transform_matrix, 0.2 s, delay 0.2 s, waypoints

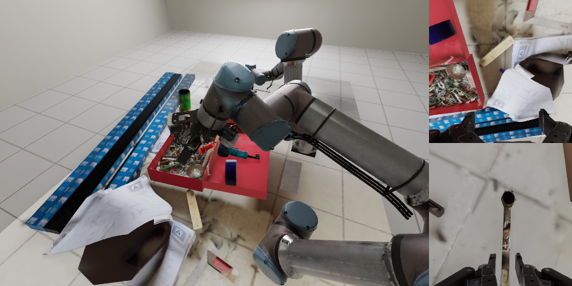R 468 -597 29, 0 0 -100, 90 44 0, 29. L 377 381 419, 46 0 -89, -2 100 0, 88. Camera 110 769 872, 31 -68 -66, -91 -42 0
right matrix: -0.439 0.898 -0.001 0.468 0.898 0.439 0.001 -0.597 0.001 0.000 -1.000 0.029; gripper: 0.029
left matrix: -0.889 -0.017 0.457 0.377 -0.018 1.000 0.004 0.381 -0.457 -0.005 -0.889 0.419; gripper: 0.088

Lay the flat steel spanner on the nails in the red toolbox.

right matrix: -0.432 0.902 0.001 0.467 0.902 0.432 0.002 -0.595 0.001 0.002 -1.000 0.020; gripper: 0.030
